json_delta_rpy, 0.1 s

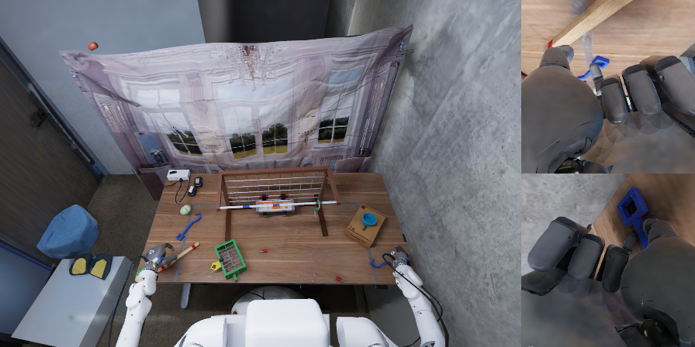R 382 -657 12, 1 -71 -71, -100 -2 0, 19, tips -47 -153 229, -47 -180 231, -17 -147 130, 6 -146 128, 25 -145 122. L 419 523 79, 17 -20 -96, 78 62 1, 30, tips -79 146 218, -79 185 219, -37 148 124, -17 150 124, 3 154 118. Camera -89 39 1346, 63 2 -77, 0 -100 -3

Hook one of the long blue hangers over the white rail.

{"right": {"position": {"x": 0.4, "y": 0.3, "z": 0.0}, "rotation": {"roll": -0.1, "pitch": 0.1, "yaw": 0.0}, "grip": 0.00, "thumb": {"thumb_x": 1.4, "thumb_y": -1.9, "thumb_z": -0.9}, "index": {"index_x": 0.6, "index_y": 2.0, "index_z": -0.8}}, "left": {"grip": 0.34}}
